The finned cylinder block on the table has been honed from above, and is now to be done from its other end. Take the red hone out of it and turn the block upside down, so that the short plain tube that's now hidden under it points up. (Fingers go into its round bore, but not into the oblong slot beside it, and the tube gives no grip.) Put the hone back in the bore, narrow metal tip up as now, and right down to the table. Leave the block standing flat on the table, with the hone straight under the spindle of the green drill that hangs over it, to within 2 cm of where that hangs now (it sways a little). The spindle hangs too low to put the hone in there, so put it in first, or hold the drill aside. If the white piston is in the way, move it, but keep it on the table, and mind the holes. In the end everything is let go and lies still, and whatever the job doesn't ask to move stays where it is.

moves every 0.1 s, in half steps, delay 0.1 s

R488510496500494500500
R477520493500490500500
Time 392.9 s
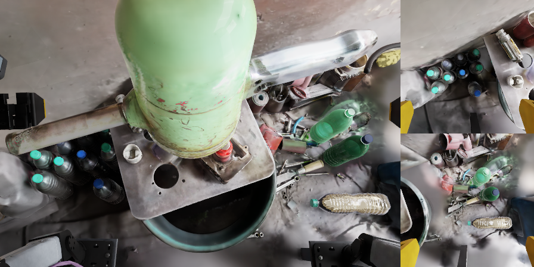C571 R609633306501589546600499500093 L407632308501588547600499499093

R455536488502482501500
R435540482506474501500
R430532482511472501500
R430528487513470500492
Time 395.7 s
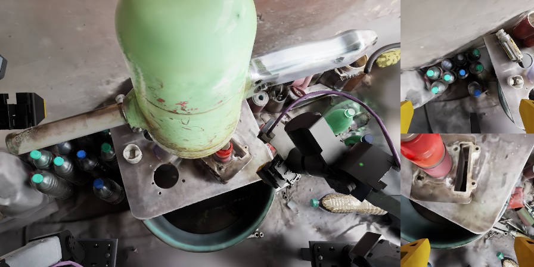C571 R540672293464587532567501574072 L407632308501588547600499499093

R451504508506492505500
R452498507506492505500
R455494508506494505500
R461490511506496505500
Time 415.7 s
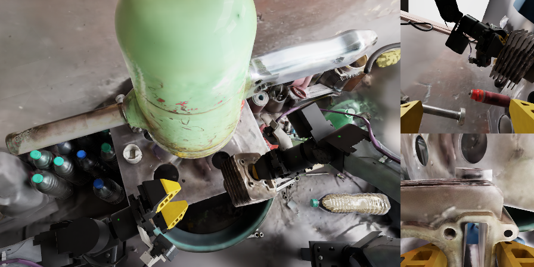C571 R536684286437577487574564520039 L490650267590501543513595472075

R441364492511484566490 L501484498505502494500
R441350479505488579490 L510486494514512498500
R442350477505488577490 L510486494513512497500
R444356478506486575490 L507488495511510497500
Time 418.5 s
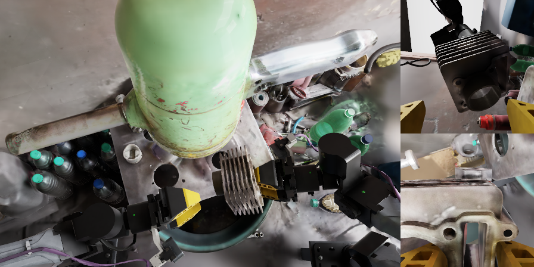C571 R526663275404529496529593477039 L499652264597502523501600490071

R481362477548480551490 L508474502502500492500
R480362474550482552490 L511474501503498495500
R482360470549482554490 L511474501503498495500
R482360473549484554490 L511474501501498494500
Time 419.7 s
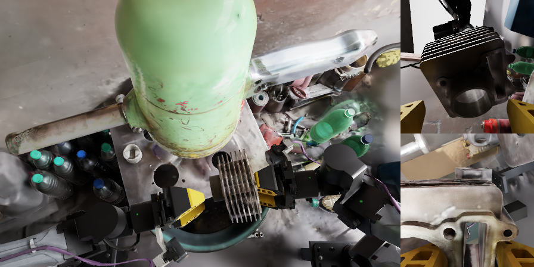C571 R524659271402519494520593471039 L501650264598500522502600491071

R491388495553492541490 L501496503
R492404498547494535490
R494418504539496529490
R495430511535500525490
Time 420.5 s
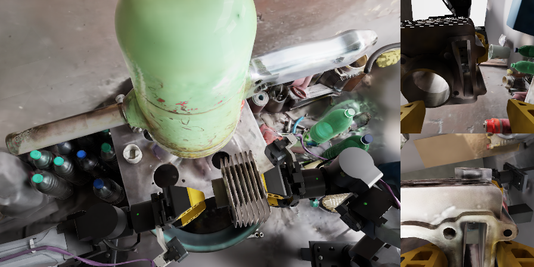C571 R523647269401506490507599489039 L501649264597499523503600491071

R499478511512506508490
R499482511510506507490
R499484511510506507490
R499484511510506507490
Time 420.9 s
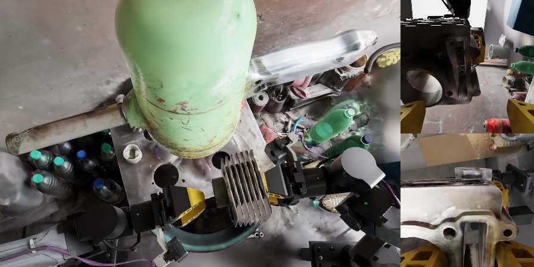C571 R523645269401505490505600492039 L501649264597499523503600491071

R500484509510506507490
R498484508510504507490
R499484506508502506490
R498484504508502506490
R499484502510500507490
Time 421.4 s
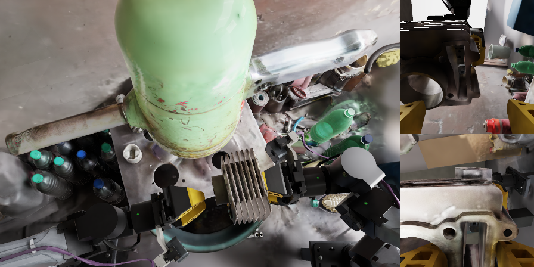C571 R523645270400505492505600492039 L501649264597499523503600491071

R499484502510500507490
R500484500508500506490
R498482499508498506490
R498482499508498506490
R500484500508500506490
R500484500508500506490
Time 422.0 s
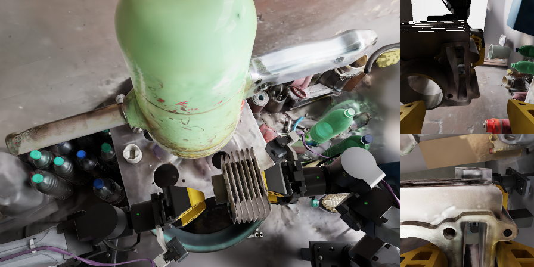C571 R522645270400505492505600492039 L501649264597499523503600491071

R500486500508500506490
R500486500508500506490
R500484500508500506490 L504498502
R500484500508500506490 L506494505498502499500
R500484500508500506490 L515488510497504496500
R500484500508500506490 L524478515496506494500
R500486500508500506490 L536476514496506494500
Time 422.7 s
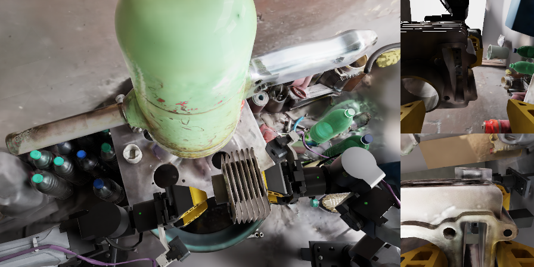C571 R522645270400505492505600492039 L503649265597500522503599490071

R500484500508500506490 L542476515496506494500
R500484500508500506490 L544480511498504495500
R500486500508500506490 L541484508500504496500
R500486500508500506490 L533486506
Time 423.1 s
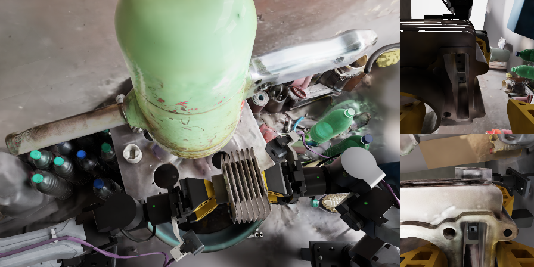C571 R522645270400505492505600492039 L509648267598499521503599488071

R500484500508500506490 L526486507
R500484500508500506490 L523488503
R500486500508500506490 L521488502
R500486500508500506490 L520492501
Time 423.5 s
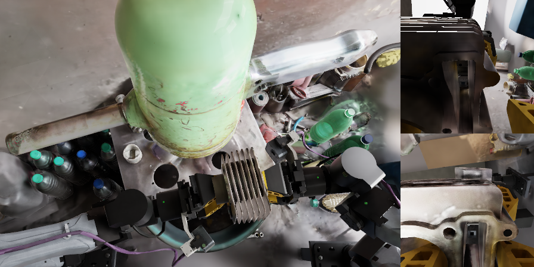C571 R522645270400505492505600492039 L514647269598498521504599489071

R500484500508500506490 L517492502
R500486500508500506490 L517492502
R500484500508500506490 L513494500
R500486500508498506490 L511492501
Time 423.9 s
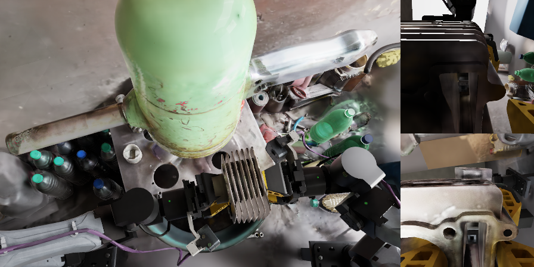C571 R522645270400505493505600492039 L517647269598498520504599489071

R501486498508498506490 L508490502
R499486497508498506490 L505490503500500496460
R499486497508498506490 L505490503500500496460
R499486497508498506490 L504490502499500497463
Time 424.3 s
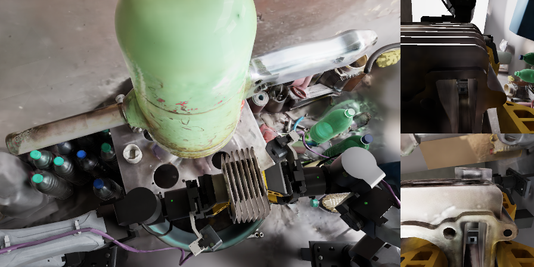C571 R523645270400505493505600492039 L517646269598498520505599489046

R500484500510498507490 L504498502500500500476
R499484497510498507490 L502500501500500500476
R499484497510498507490 L502500501499500502476
R499484497510498507490
R500484500510500507490
R500484500510500507490
R500484500510500507490
R500484500510500507490
R498484499510500507490
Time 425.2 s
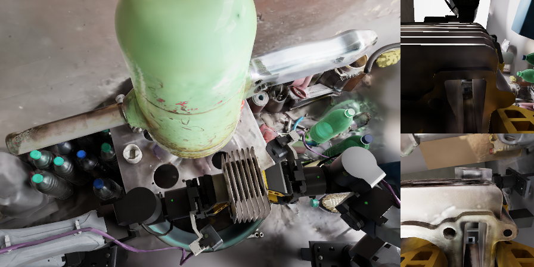C571 R523645271400505492505600492039 L518646269598497520505599489040

R498484499510500507490
R498484499510500507490
R498484499510500507490
R498484499510500507490
R498484499510500507490
R498484499510500507490
R498484499510500507490
R498490499506500505490 L500496500501500498490
R500494500503500504490 L500490500502500496490
R500504500498500499490 L500482500502500492490
R500512500494500495490 L498474499504500488490
R500512500494500495490 L498472499504500488490
R500514500492500494490 L498472499504500488490
R501514498492500494528 L498472499505500487490
R501516498492500494528 L498472499505500487490
R503520499492500494522 L492466498506500485490
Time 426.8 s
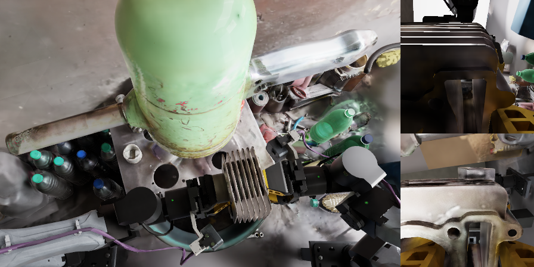C571 R523644271400504493505600493054 L518646269598497520505599489040

R500500500500500500500 L500500500500500500490
R500500500500500500500 L500500500
hold
hold
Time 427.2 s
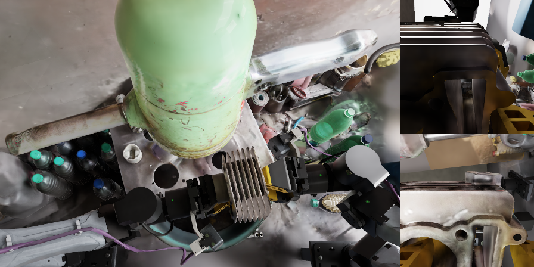C571 R523643272400503494503600495064 L518645269598497520506599489040

R499504497
R499504497
R505504498 L496496498501500498490
R514506498 L495496497
R533508501496500495500 L487490495502500496490
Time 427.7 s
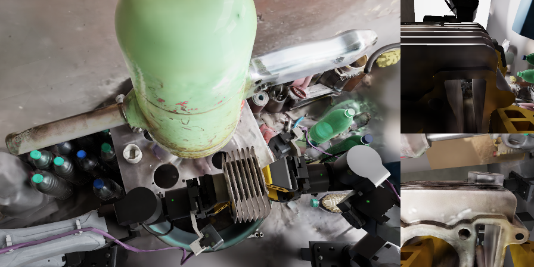C571 R524642272400502494502600496065 L518645269598497520506599489040

R549518501490500493500 L480486494504500493490
R563524510497500489500 L479490498497494496490
R569530524505506487500 L475496501492490498490
R560556533511508479500 L478502507482480504490
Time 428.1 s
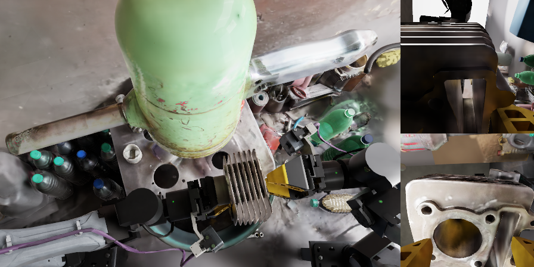C571 R529639272400500492500600501067 L518646268598498519504599488040

R545622534491506464500 L487448511484472487490
R526656529462504460500 L504364513500476455490
R513656518444504465500 L521300520515484427490
R504650505433502468500 L536266523524490413490
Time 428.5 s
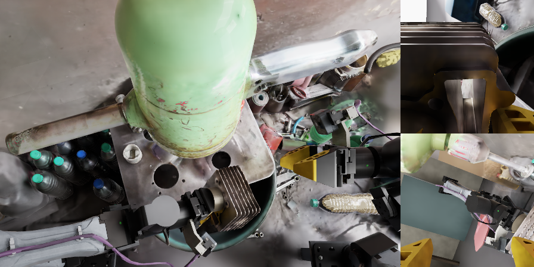C571 R538628277400499498498591540067 L510679266585546525464587466040

R503640504430504471500 L541254525527492408490
R504636505429504472500 L541254521530494407490
R504632505428504474500 L542254519530496407490
R504624502430504475500 L543254517529498409490
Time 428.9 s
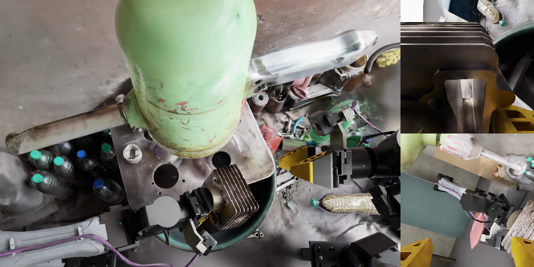C571 R538632278400502497501592540067 L509679267584547527464586464040

R505610494435504478500 L542260515529498409490
R506588492445504481500 L537274512527500413490
R506566492454504485500 L527306509524500422490
R505550494462504487500 L521344506520500434490
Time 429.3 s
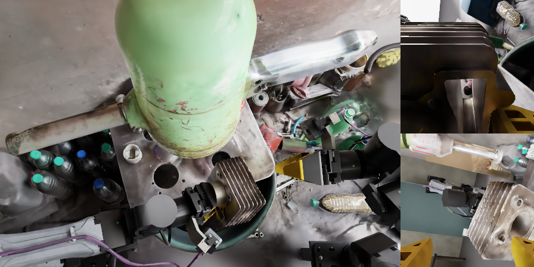C571 R538641278400507497506596526067 L513666269589534530476592468040

R513546509483506485500 L520392508506490454490
R525544526502508483500 L520428513493480470490
R530540538519508481500 L522450514481472479490
R529528540534506482500 L522470518472468488490
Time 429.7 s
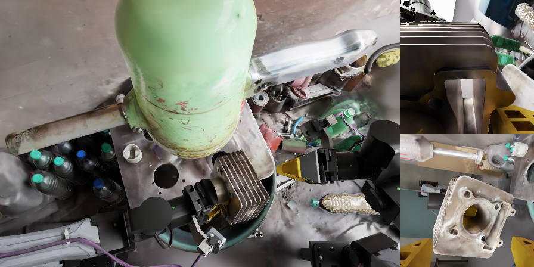C571 R539647280401512499511597521067 L514659269591526533485594469040

R524522537541502481500 L519488523469464495490
R522526536544502480500 L519508528465460502490
R517526538544502480500 L518526530464460509490
R514526539544504480500 L518542530462460512490
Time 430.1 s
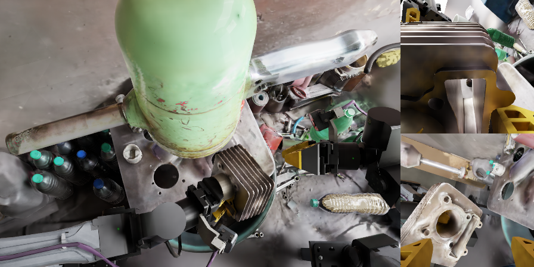C571 R544651288402519507521590539067 L516656270585533541488588455040

R509524543546504481500 L515552528462460517490
R507520548546504481500 L511556526461458518490
R503518555549504483500 L511556526463458519490
R499514558552506482500 L509554527465456520490
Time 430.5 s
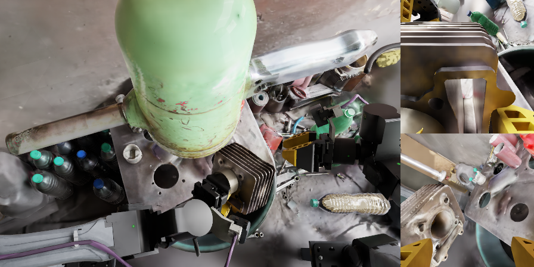C571 R546658295405527516531575558067 L517662272572553546488574434040

R495514563554506483500 L506556528467456521490
R491516561554506483500 L501562530468456524490
R486522562554506483500 L495568531467456528490
R480528557552504482500 L489576530467456533490
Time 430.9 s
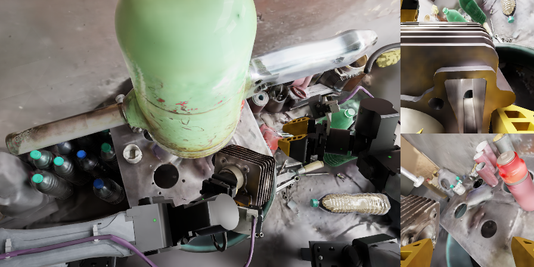C571 R546661305408530527540555573067 L520665272560567544494558419040

R473530556551504484504 L482582531466458536490
R470530559551504484500 L475588532466458539490
R466528561552506482500 L467594533466460543490
R464526562554506483500 L460596529465460547490
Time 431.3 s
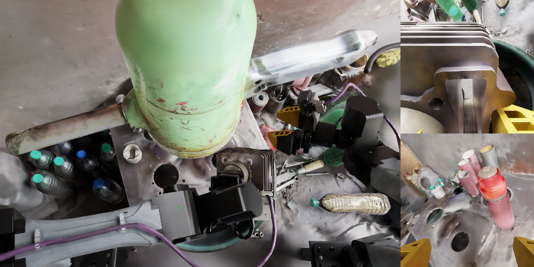C571 R543666313411530535545536582070 L522667273550578539502543410040

R464522558550506485500 L456600525464462549490
R468518553547506488500 L450600519463464551490
R476504537534504491500 L444592514473472549490
R483494525525502495500 L436594510471474552490
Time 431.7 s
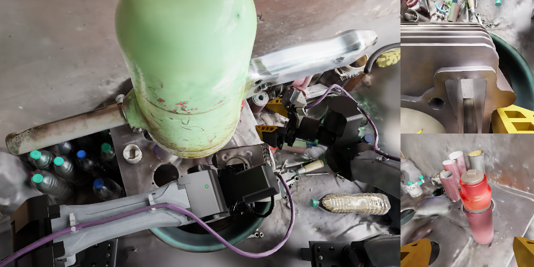C571 R538673322415528544549512586070 L525672277537588529516525404040

R485488517518502496500 L431598507467474555490
R486492511511500497500 L432592506473478553490
R486498506 L426596505473478553490
R487498504 L418596498471480557490
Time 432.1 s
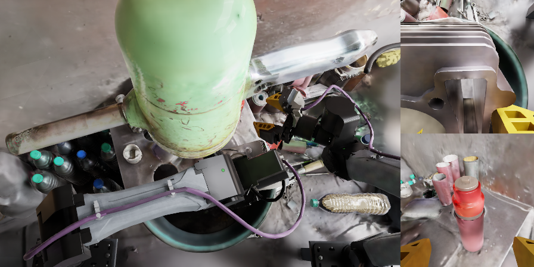C571 R538672325416526548551503586070 L527675279530593521524514404040

R487498503 L416594497468482558490
R487498503 L415590495472484555490
R486498502 L411590490471486557490
R487496503 L406590486470486559490
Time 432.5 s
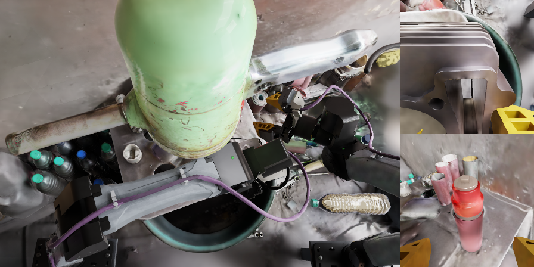C571 R538673325417526549551502586070 L527678282525596514531506405040

R490496502 L407590484467486560490
R497498501 L407586484471488557490
L405582480473490556490
R499504497 L402578477476494555490
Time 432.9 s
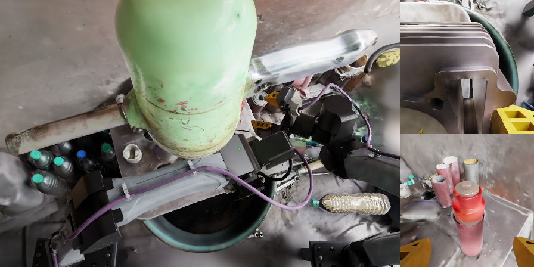C571 R536672325416525549550501586070 L528681283521597509535501406040

R499504497 L401574474479496554490
R499504497 L402574472479498554490
R499504497 L402574472479498554490
R501504498 L405568471480498553490
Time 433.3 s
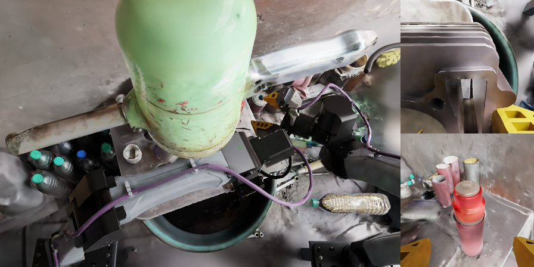C571 R536672325416526548550501586070 L527682283519598507536500407040

L409552471482498547490
L418528471487498538490
L429512472488500532490
L435508473490500529490
